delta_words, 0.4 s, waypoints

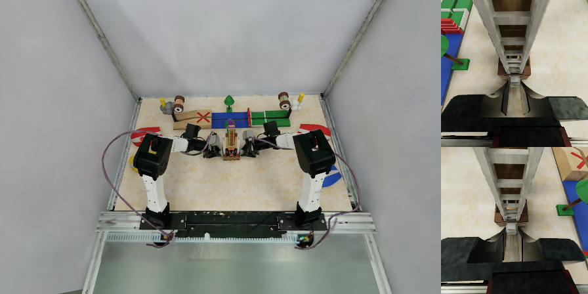R 79 945 498, -91 41 1, 1 0 100, 25. L -40 946 496, 91 41 0, 0 -1 -100, 24. Camera 972, -3 87 49, 100 4 0

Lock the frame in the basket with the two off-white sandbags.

R away 1 tipaway 0 open 39 L left 1 up 1 away 2 tipaway 1 open 39
